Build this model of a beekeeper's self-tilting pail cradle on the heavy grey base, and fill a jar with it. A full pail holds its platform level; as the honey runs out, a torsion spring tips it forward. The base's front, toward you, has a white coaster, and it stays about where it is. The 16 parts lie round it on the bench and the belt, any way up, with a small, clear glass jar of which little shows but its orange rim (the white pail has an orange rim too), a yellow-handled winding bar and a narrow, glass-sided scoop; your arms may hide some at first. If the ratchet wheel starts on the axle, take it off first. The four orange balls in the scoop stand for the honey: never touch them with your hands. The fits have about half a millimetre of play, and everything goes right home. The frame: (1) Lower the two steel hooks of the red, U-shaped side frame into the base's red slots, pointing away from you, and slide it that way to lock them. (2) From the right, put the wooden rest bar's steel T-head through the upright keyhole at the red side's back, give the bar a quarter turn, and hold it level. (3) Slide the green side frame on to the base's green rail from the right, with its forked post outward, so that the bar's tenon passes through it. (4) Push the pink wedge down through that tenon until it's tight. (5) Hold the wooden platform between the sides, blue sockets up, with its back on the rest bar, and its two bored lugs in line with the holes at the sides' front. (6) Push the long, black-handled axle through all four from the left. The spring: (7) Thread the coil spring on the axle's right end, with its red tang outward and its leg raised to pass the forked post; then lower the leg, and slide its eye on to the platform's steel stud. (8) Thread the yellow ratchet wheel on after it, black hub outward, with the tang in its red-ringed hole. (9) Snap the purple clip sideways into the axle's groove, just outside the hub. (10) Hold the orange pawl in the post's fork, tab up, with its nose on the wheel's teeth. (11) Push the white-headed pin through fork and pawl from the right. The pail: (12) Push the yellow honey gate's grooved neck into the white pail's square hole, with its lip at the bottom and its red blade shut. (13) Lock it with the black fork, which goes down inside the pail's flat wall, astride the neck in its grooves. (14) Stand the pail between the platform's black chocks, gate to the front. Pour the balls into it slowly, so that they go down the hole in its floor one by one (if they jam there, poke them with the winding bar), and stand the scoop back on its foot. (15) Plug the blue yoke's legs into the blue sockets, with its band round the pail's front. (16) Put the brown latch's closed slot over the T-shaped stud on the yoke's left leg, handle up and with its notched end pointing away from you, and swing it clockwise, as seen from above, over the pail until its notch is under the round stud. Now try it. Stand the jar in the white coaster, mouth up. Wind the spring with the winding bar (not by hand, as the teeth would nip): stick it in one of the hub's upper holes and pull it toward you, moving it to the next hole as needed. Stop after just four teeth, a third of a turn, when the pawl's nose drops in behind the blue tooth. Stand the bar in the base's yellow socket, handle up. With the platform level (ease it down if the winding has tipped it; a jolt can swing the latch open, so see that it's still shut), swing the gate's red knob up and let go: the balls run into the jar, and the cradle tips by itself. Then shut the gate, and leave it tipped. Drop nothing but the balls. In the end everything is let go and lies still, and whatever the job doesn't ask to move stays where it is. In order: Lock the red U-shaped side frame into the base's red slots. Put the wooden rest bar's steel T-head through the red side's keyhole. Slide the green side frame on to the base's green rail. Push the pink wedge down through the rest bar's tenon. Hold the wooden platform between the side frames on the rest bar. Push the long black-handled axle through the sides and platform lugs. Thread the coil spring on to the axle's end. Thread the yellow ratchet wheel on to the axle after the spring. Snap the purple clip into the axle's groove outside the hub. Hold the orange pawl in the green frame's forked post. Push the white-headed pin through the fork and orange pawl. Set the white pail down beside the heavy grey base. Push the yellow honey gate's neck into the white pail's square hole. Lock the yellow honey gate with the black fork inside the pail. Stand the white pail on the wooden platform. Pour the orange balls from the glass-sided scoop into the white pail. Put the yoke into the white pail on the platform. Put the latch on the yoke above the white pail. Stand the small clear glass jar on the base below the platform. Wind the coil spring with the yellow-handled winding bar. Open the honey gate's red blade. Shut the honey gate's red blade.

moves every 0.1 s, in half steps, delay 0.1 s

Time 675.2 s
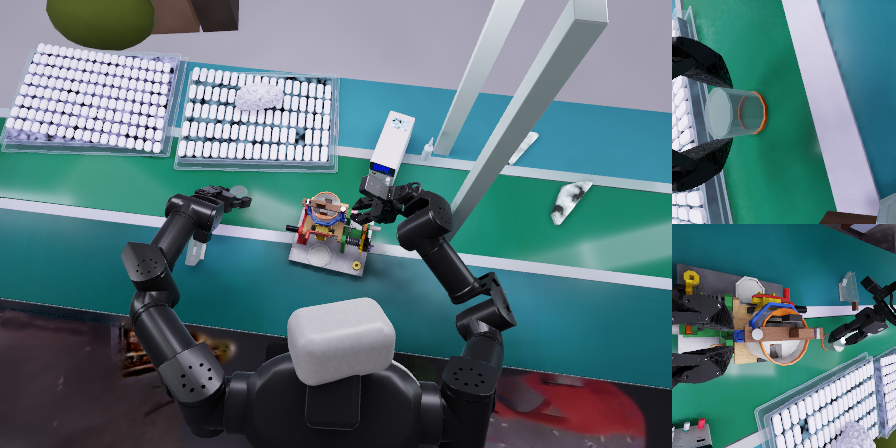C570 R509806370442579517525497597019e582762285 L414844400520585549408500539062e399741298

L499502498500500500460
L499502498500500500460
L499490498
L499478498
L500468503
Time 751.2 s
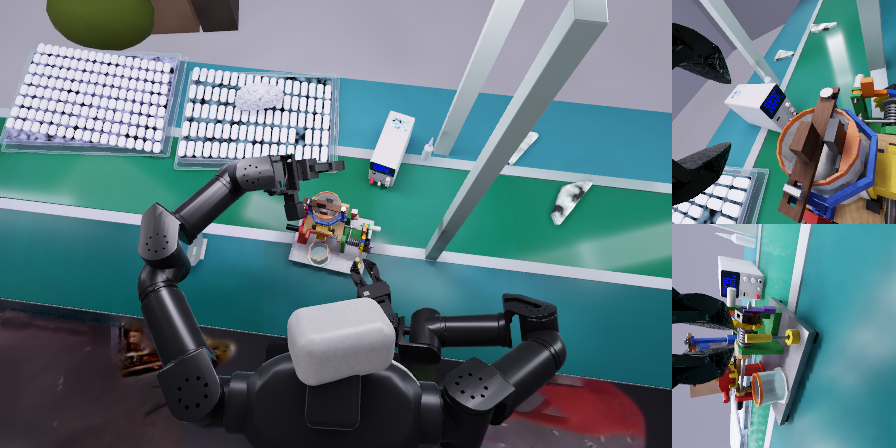C570 R514816336474552581404497471020e609747275 L491792401560566545421558520076e404723307

L381490455523504502500e392462430
L396486435522506498500e398466418
L415486417516506495500e407472411
L438482411512506490500e421480409
L461478416510504487500e438488417
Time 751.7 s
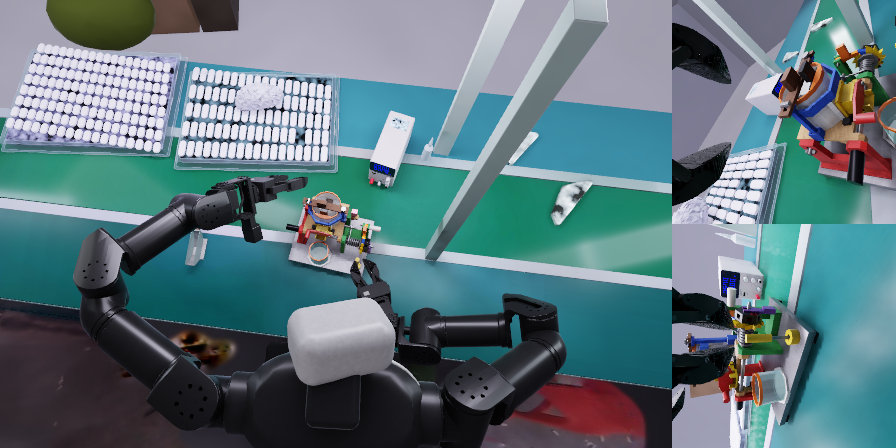C570 R514816336474552581404497471020e609747275 L468787385565555553425556534076e381716290

L477480431507502487500e456494433
L489486455505502491500e474496459
L495496481e491498482
L498500494
hold
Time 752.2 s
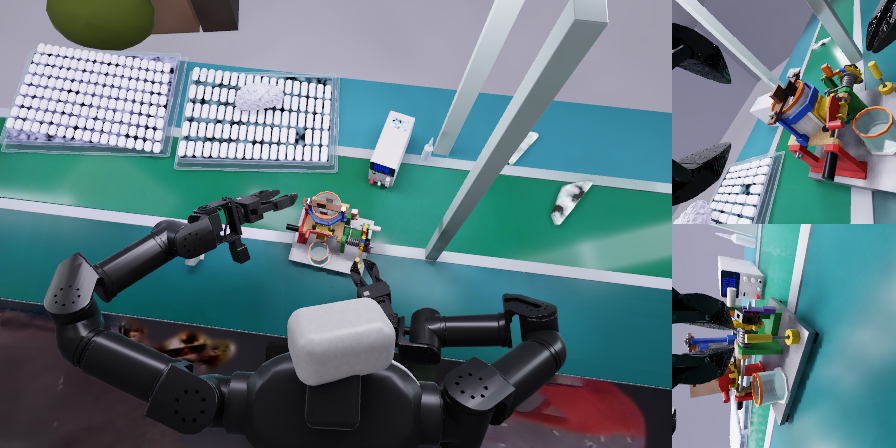C570 R514816336474552581404497471020e609747275 L465784376569548554429559538076e374716279

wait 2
L507540471490498490500e500514497
L523622404468492470500e498542491
L523688340450486458500e499562483
L508672344455486470500e498554481
L499588416477494488500e500526490
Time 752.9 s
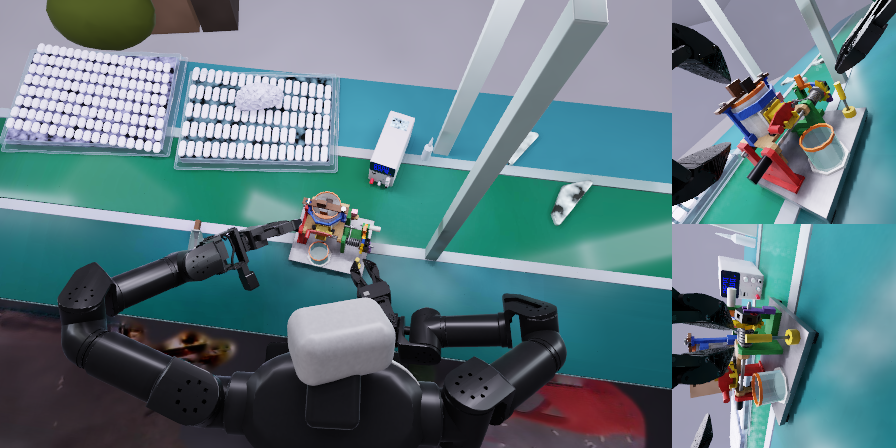C570 R514816336474552581404497471020e609747275 L468806357575544550442579519076e374721277

L499520480495498497500
hold
hold
hold
hold
L511506507502500499460
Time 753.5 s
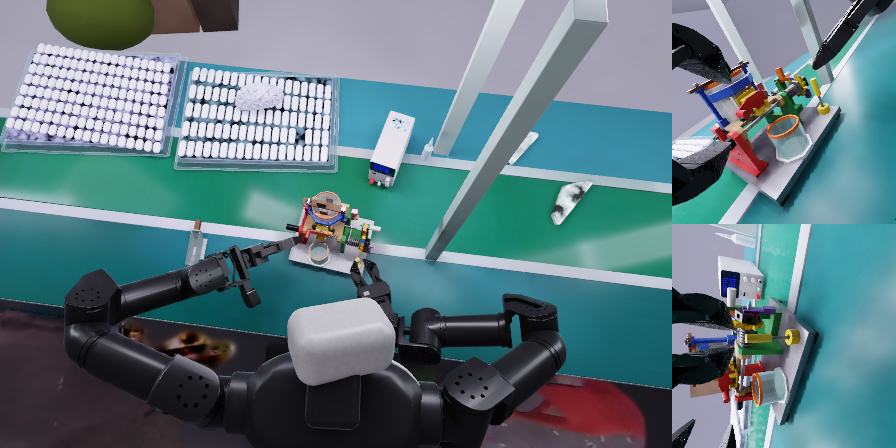C570 R514816336474552581404497471020e609747275 L468812351576544549444582513076e374725277

L520512512503500500460
L523514512503502500460
L515510509502502499473
L514510511502500499487
L517512515503500500494
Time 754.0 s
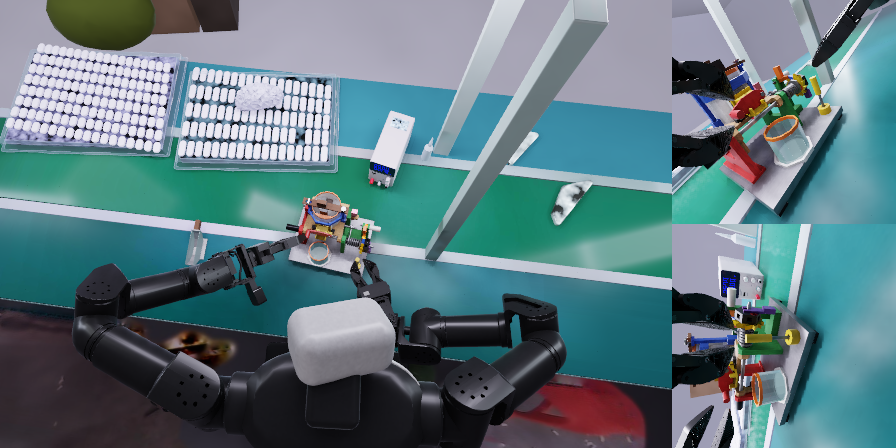C570 R514816336474552581404497471020e609747275 L472815353576543549445582514031e376727280

L524514514
L516510510
L511508507503500500500
L508508509
L508496504503500507491
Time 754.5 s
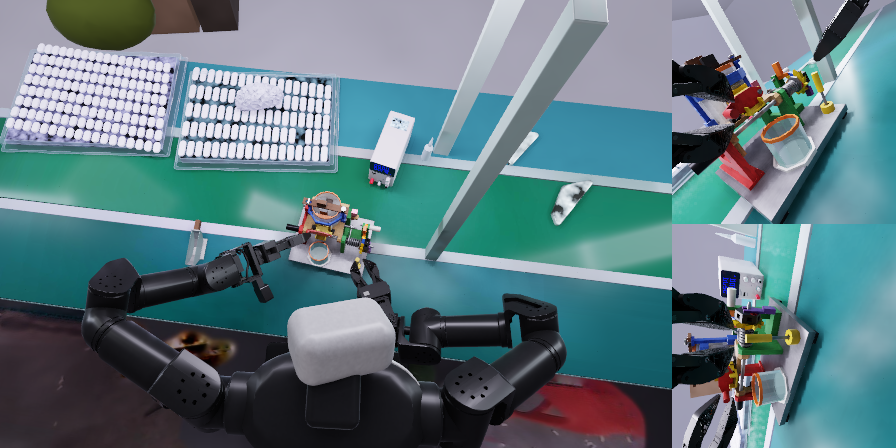C570 R514816336474552581404497471020e609747275 L476818356576542550444582516027e379728284

L503482503504500515491
L503472500505500516493
L502474499505500516500
L506474498505500516500
L507474497505500516500
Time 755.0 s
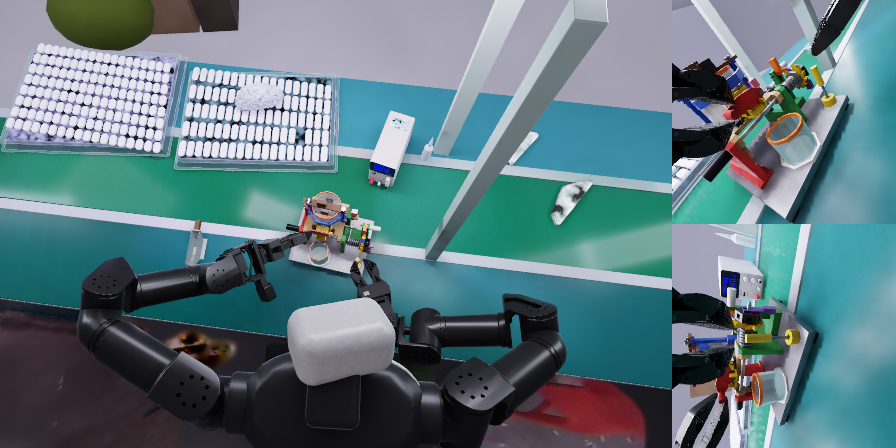C570 R514816336474552581404497471020e609747275 L476814356568552552432571518020e378726283

L510474497505500516500
L510474497505500516500
L513474497505500516500
L515476496505500516500
L516478495504502517500
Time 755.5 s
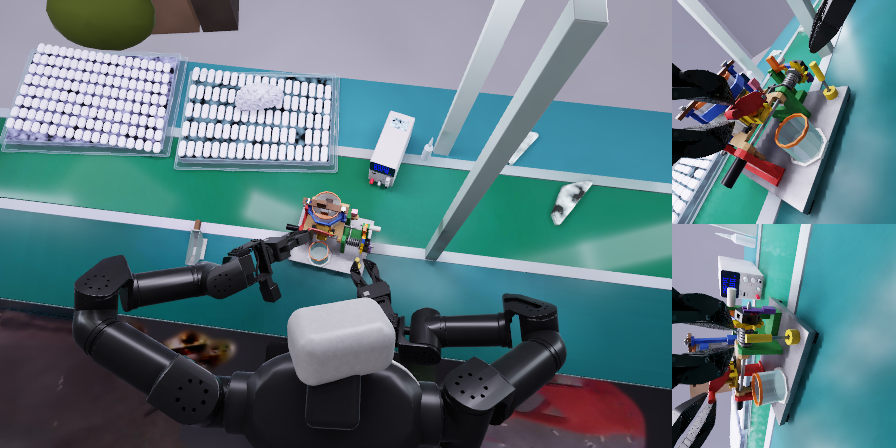C570 R514816336474552581404497471020e609747275 L478809355558560555421559520020e378722284

L521478494504502517500
L523476494505502516500
L526476494505502516500
L526478494505502516500
L526480494505502516500
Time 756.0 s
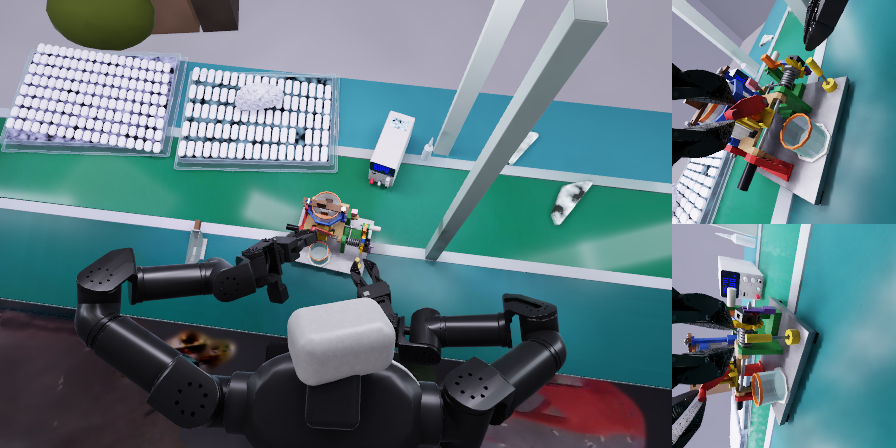C570 R514816336474552581404497471020e609747275 L481805355548567557413545521020e380720288

L528482493505502516500
L528484493507502518500
L531484493505502516500
L531486493505502516500
L520490496505502509500
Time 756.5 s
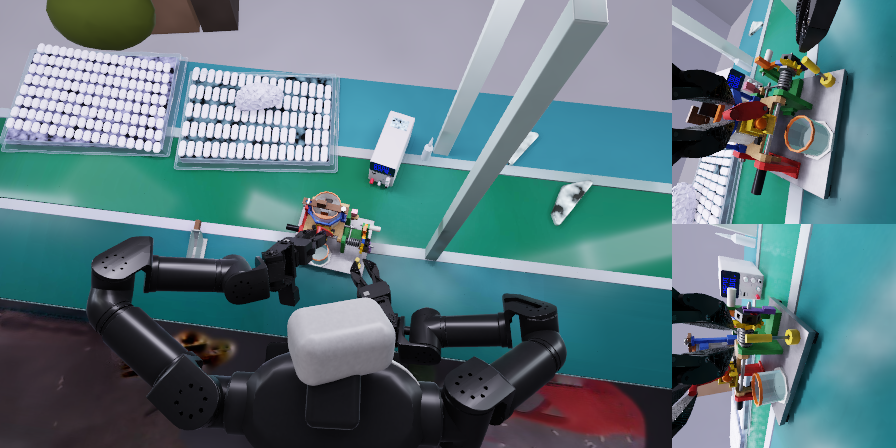C570 R514816336474552581404497471020e609747275 L486802353537571560407529522020e386719294

L513494497
L498490494500502500531
L493482485500502500531
L489478483500500500525
L488480482500500500510
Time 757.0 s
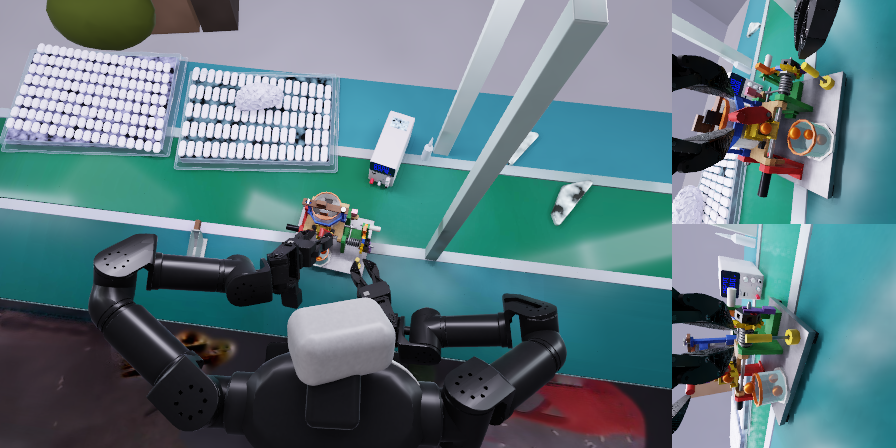C570 R514816336474552581404497471020e609747275 L487799351536571560407527523044e386718295

L488480482
L488480482
L489478483
L488478482
L488480482
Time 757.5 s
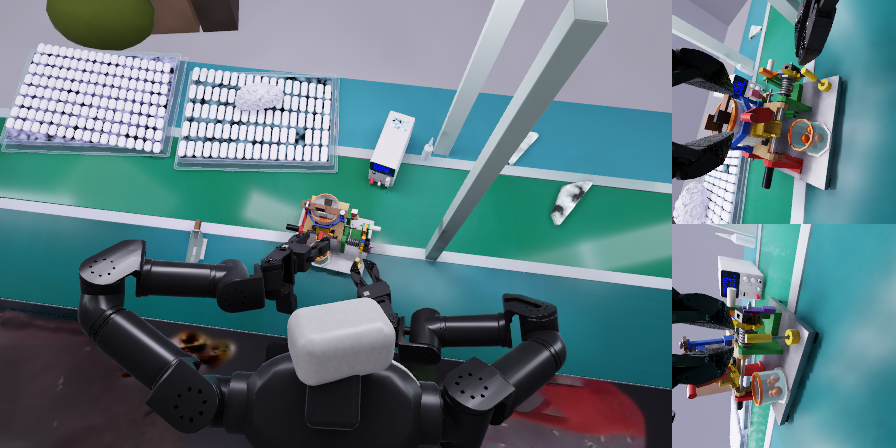C570 R514816336474552581404497471020e609747275 L484794347536571560407527523049e382716291

L488480482
L488480482
L488480482
L493488488
L497496497
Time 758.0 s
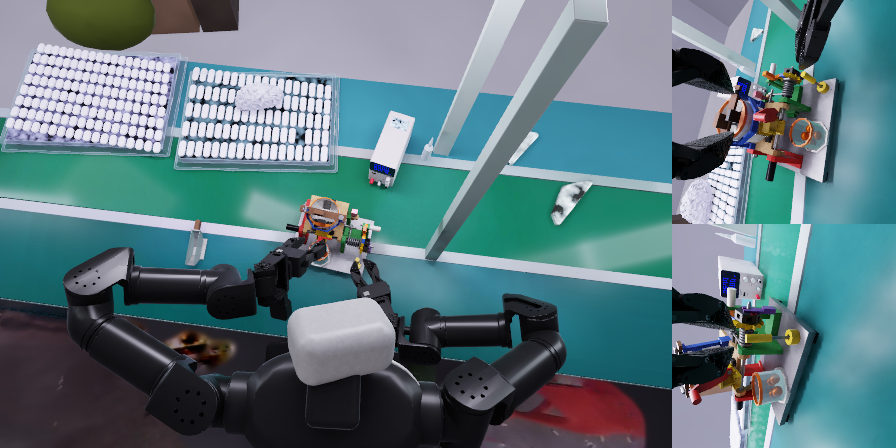C570 R514816336474552581404497471020e609747275 L482789342536571560407527523049e379714287

hold
hold
L498504501502500499500e499506498
L498512507507498497500e498518494
L493526511512496493500e496536488
L489538506512496490500e492546481
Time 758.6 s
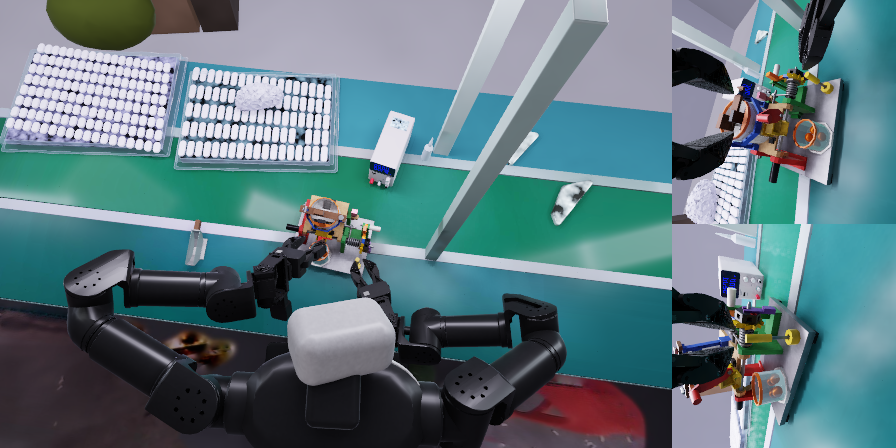C570 R514816336474552581404497471020e609747275 L482789344537567564407528525049e378716285

L486544496515498490500e490552472
L487542484515500490500e490552469
L490538475514500491500e490546469
L491530473511500494500e494536474
L495522478505502496500e496522483
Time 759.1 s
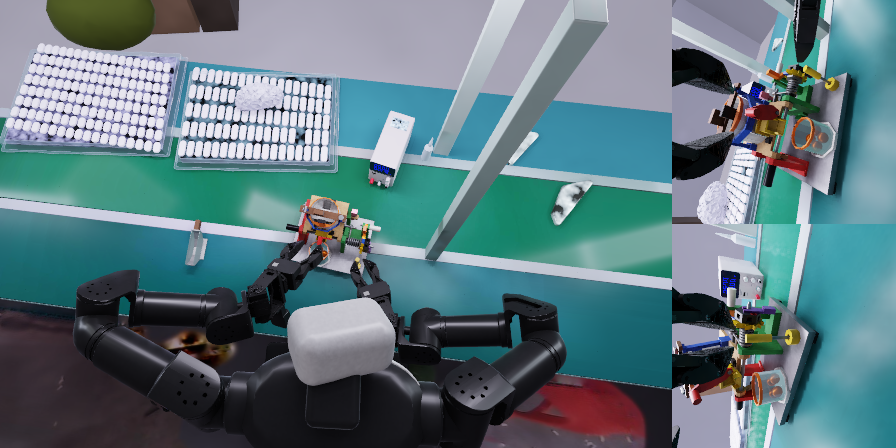C570 R514816336474552581404497471020e609747275 L480797342543553573410532529049e376727280

L495510491e497508490
hold
hold
hold
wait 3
L505506509502498499477
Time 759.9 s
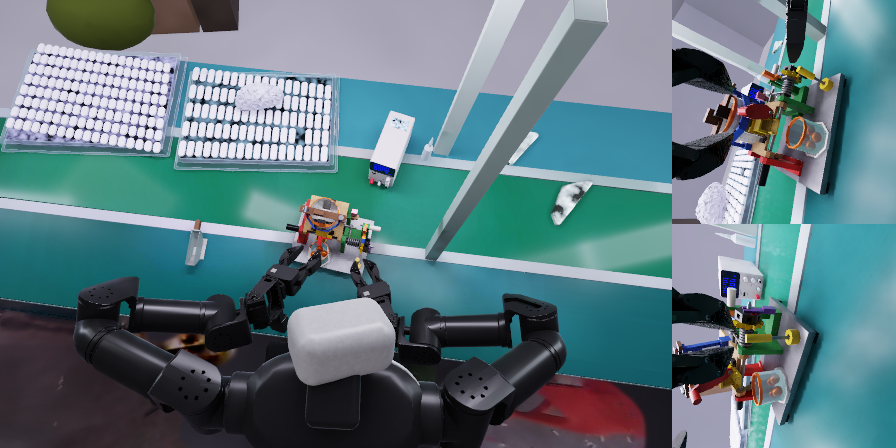C570 R514816336474552581404497471020e609747275 L480799340544552573411533530049e376730278

L511512517500496497477
L516516520499496498481
L514512517499496498492
L514512517
L512516518500496497500
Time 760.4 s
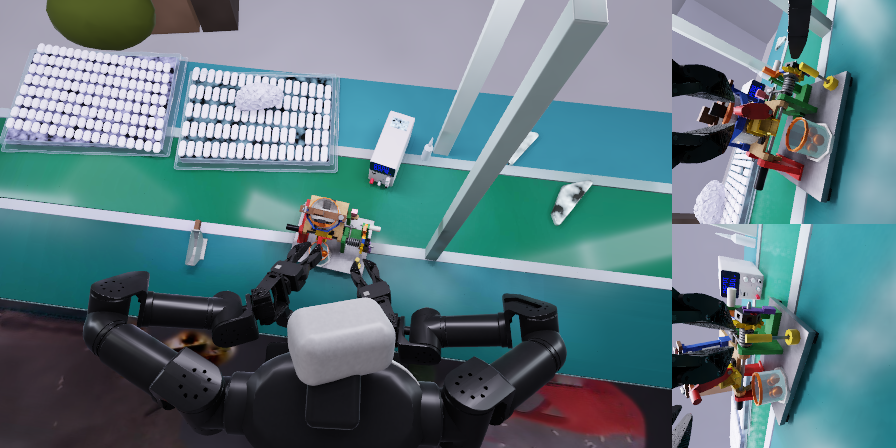C570 R514816336474552581404497471020e609747275 L482801344542551575410534528027e379732282

L515516521500494497500
L513514516
L512508511
L508508509499498498500
L499508508497500490491
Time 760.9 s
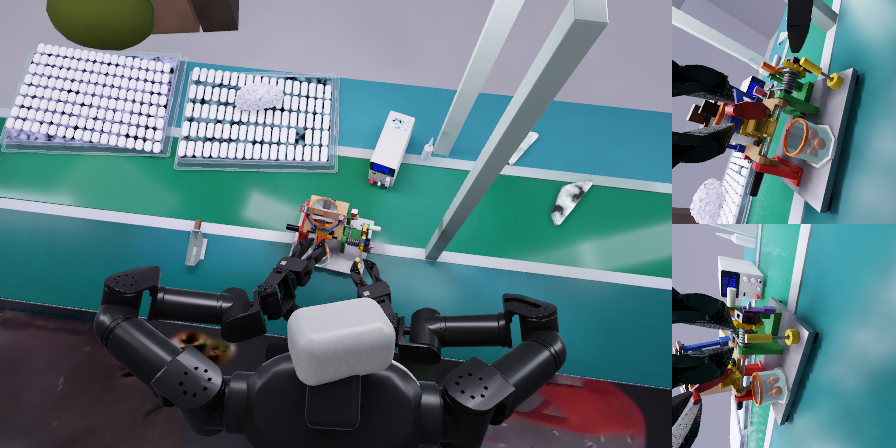C570 R514816336474552581404497471020e609747275 L484804348541551576410535525027e382735285

L489510506497504484491
L475512507497504484493
L475516505496502485500
L474520506496502485500
L478520505496504485500
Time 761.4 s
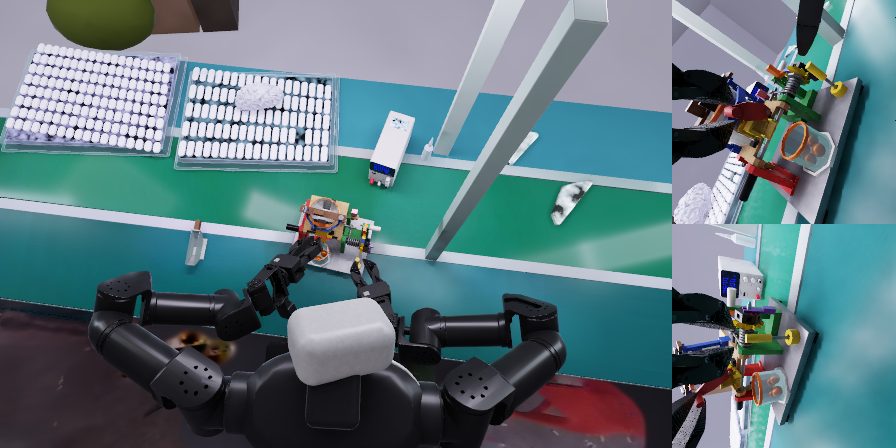C570 R514816336474552581404497471020e609747275 L483806350551545573417548528019e380735281

L477522506496502485500
L479522506495502484500
L481524505495504484500
L482522507497504484500
L483522508497504484500
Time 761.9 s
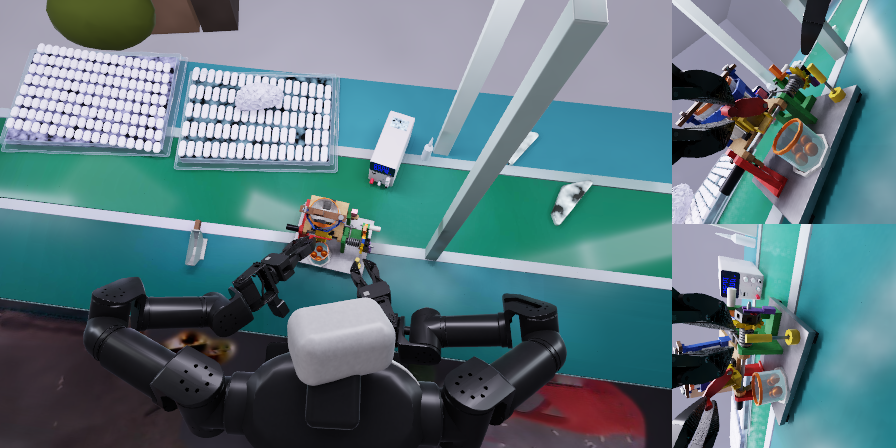C570 R514816336474552581404497471020e609747275 L479810351561539569427562530019e378735278

L486524509496504485500
L489522509496504485500
L492522506497504484500
L495524507497504484500
L497526505497504484500
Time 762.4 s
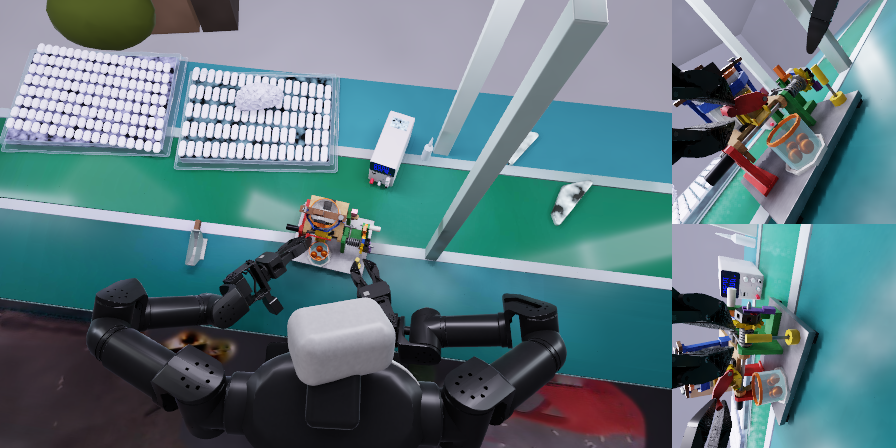C570 R514816336474552581404497471020e609747275 L476814353569530566439573531019e379738278

L499524506497504484500
L499526506495504484500
L502526506495504484500
L502524506497506484500
L503516503498504491500
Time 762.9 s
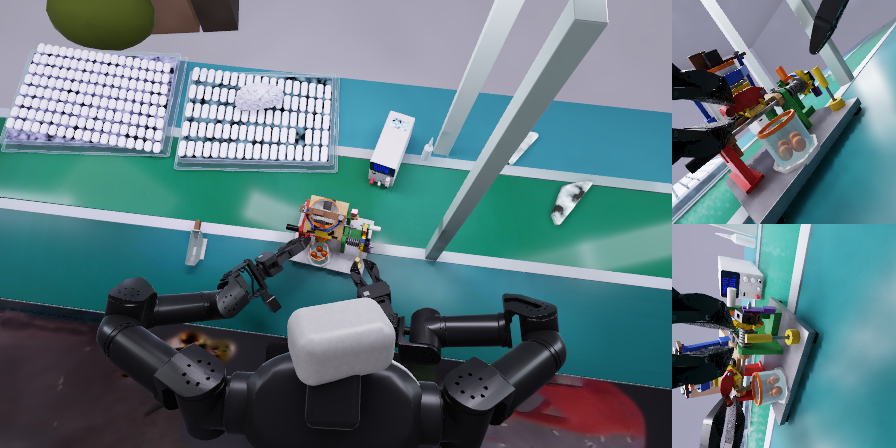C570 R514816336474552581404497471020e609747275 L476820354576519562454583532019e382743279

L501510502
L493500495500498500507
L486500489498498501507
L483498485498500501506
L487498484
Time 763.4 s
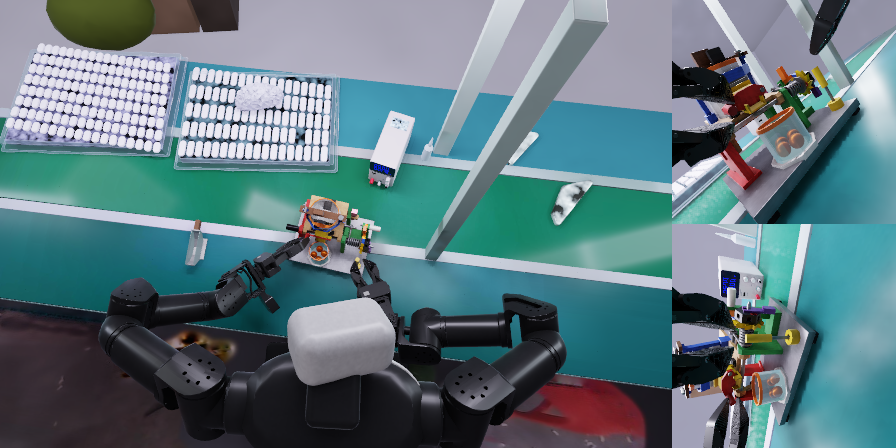C570 R514816336474552581404497471020e609747275 L474820353576519562454583531024e382743279

L489496486
L490498488
L490500488
L493500488
L493500488
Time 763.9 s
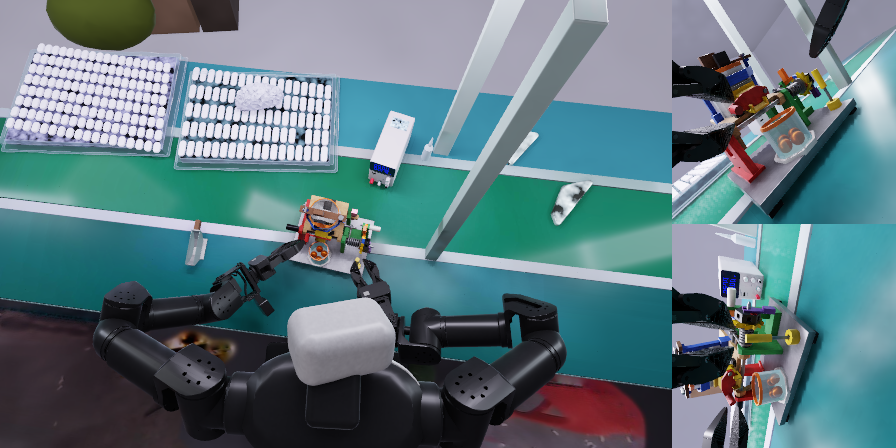C570 R514816336474552581404497471020e609747275 L471819351576519562454583531025e380742277

L496500488
L497500490
L497500490
L495500491
L495500491
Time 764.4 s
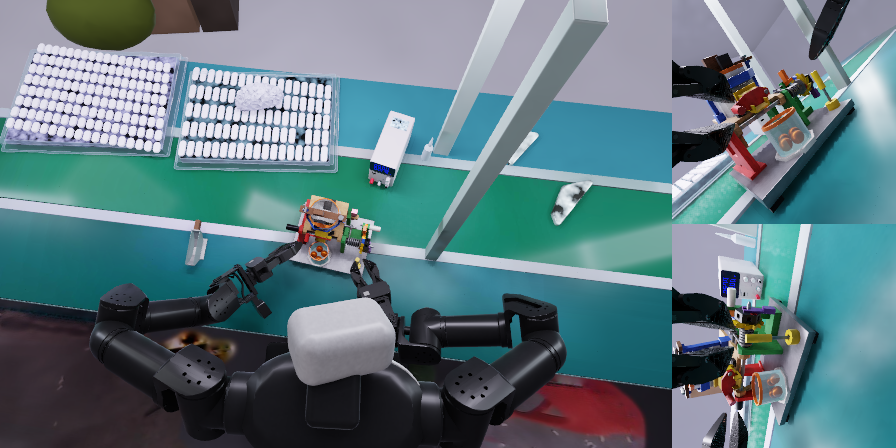C570 R514816336474552581404497471020e609747275 L469819350576519562454583531025e379741275

L497500490
L497500490
L497500490
L495500491
L497502490
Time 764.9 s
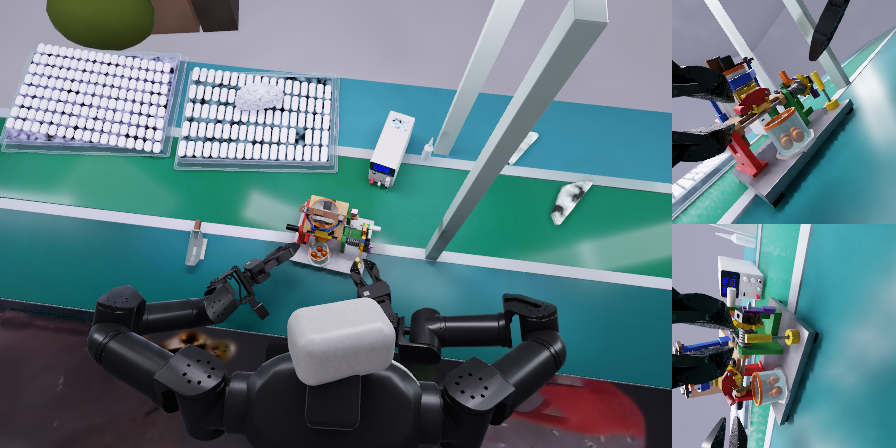C570 R514816336474552581404497471020e609747275 L467818348576519562454583531025e378740274

L497502490
L497500490
L497500493
L501500494
L502502496
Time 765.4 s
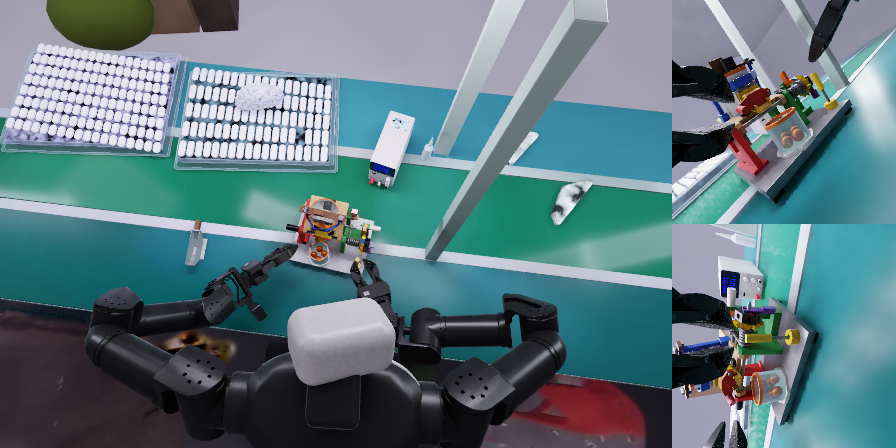C570 R514816336474552581404497471020e609747275 L466818347576519562454583531025e377739273

L502502496
L502502496
L502502496
L502502496
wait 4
R499492493500500500530 L492496493500500500525
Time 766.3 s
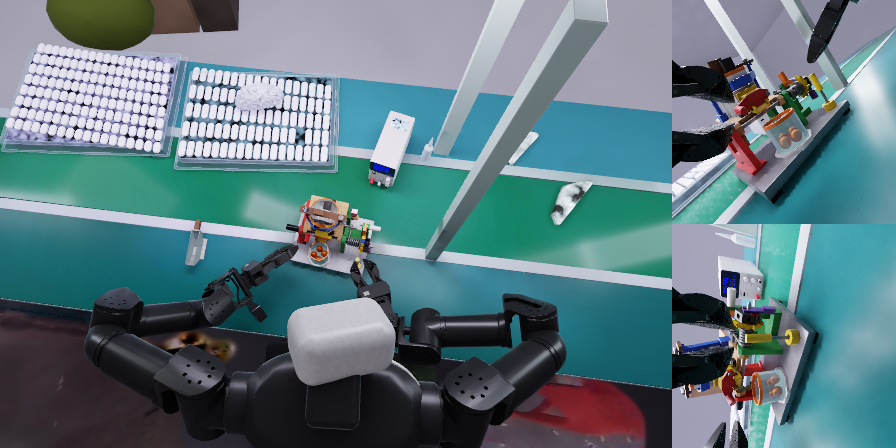C570 R514816336474552581404497471020e610746275 L467818347576519561454583531025e377739273

R500482484500500500530 L483490485500500500525
R501478482500500500523 L479486481500500500520
R499480483500500500508 L481486482500500500508
R500488490 L490492490
R500488490 L489492493
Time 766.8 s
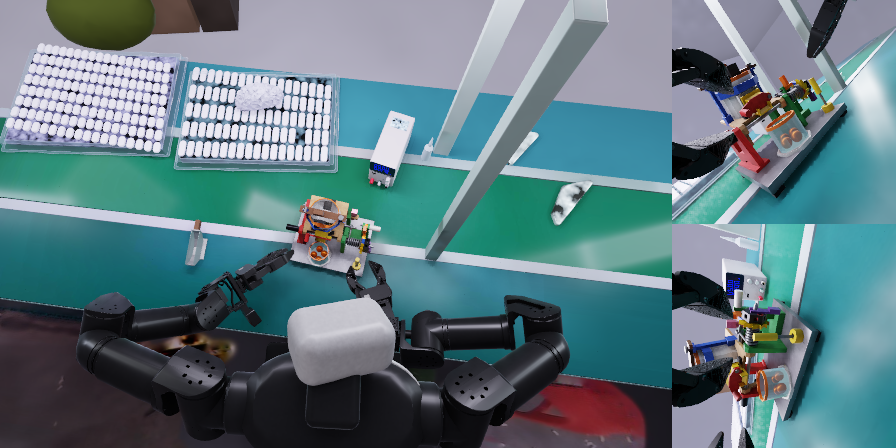C570 R515812333474552581404497471050e611745274 L463816343576520561454583531049e374736269

R501488489 L490490490
R499486486 L486490489
R500486487 L487490487
R500488490 L488492489
R501488492 L491492492
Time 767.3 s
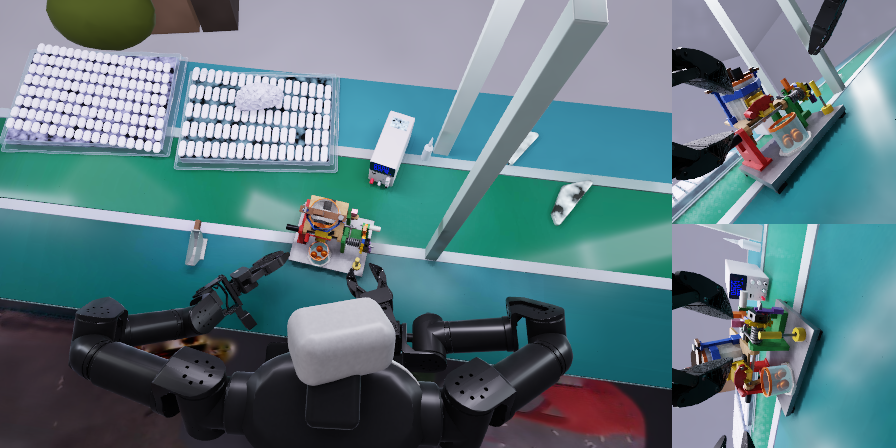C570 R515809330474552581404497471050e612744273 L460814341576520561454583531049e372734267

R499492493 L492494493
R499492493 L493494495
R499492493 L493494495
R499492493 L495494494
R499494493 L493494495
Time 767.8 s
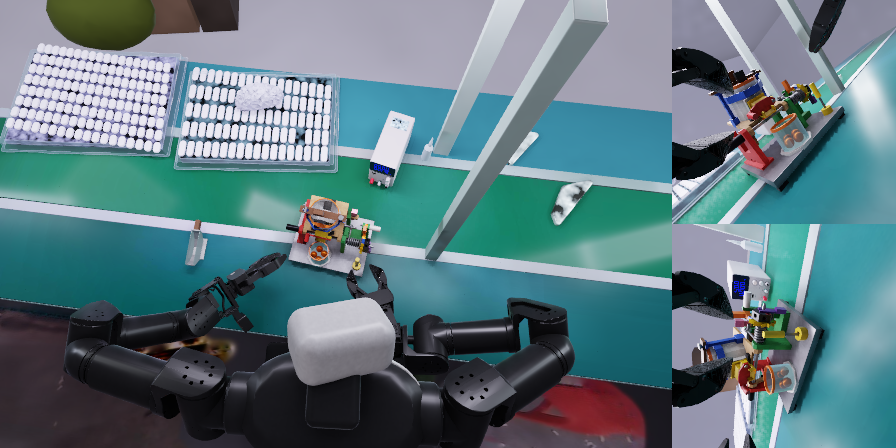C570 R515807329474552581404497471050e613744273 L458813339576520561454583531049e371732265

R499494493 L495494494
R501494494 L493496495
R501494494 L496496495
R501494494 L496496495
R501494494 L496496495
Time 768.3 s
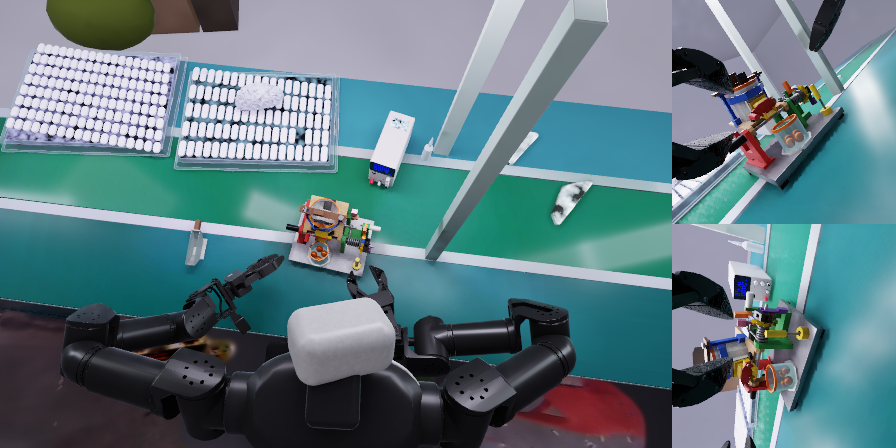C570 R515806327474552581404497471050e613743272 L457812337576520561454583531049e370731263

R499494496 L493496495
R499496496 L493494495
R499494493 L495494497
R499494493 L496494495
R501494494 L496496495
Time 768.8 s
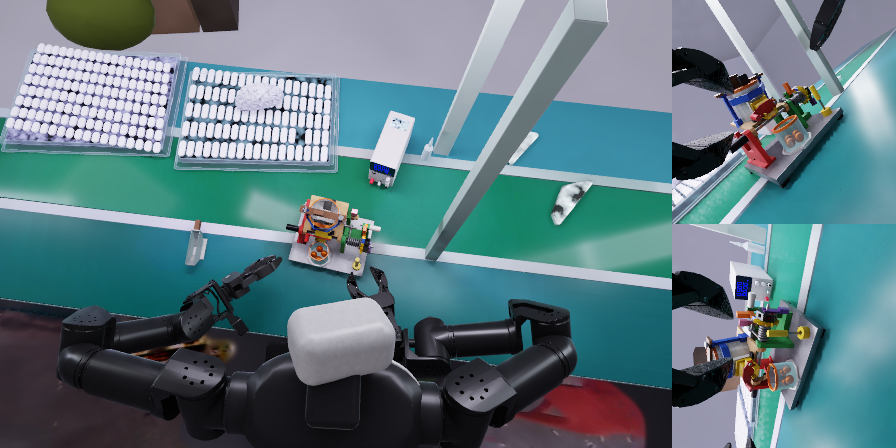C570 R515804326474552581404497471050e613743272 L455811336576520561454583531049e370730262

L497498497
hold
hold
hold
hold
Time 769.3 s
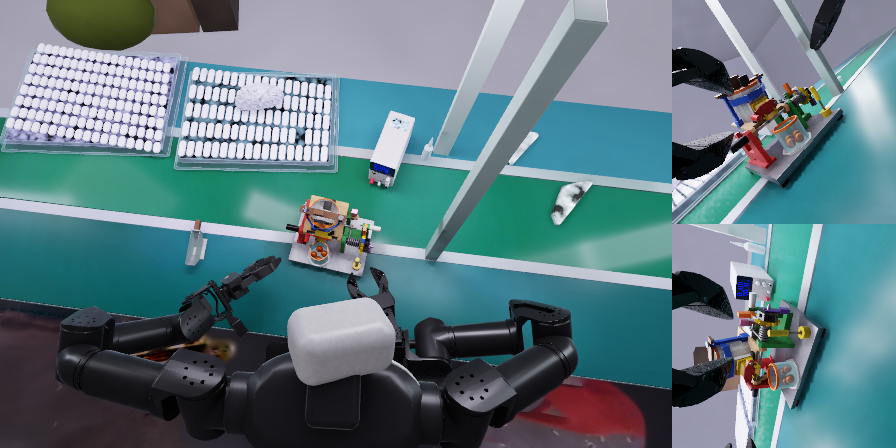C570 R515804326474552581404497471050e614742272 L455811336576520561454583531049e369730262

hold
hold
hold
hold
hold
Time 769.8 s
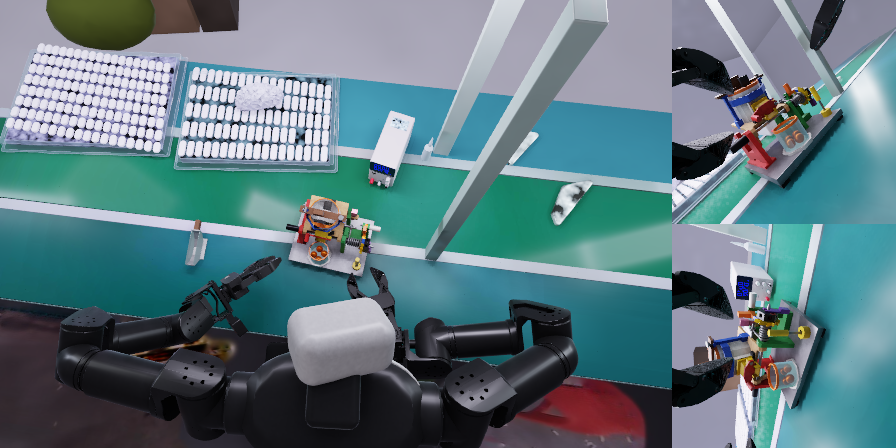C570 R515804326474552581404497471050e614742272 L455811336576520561454583531049e369730262

hold
hold
hold
hold
hold
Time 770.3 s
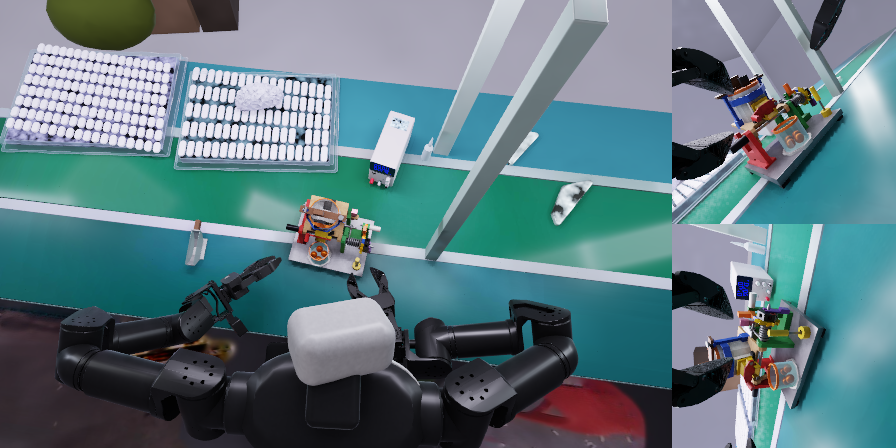C570 R515804326474552581404497471050e614742272 L455811336576520561454583531049e369730262

done
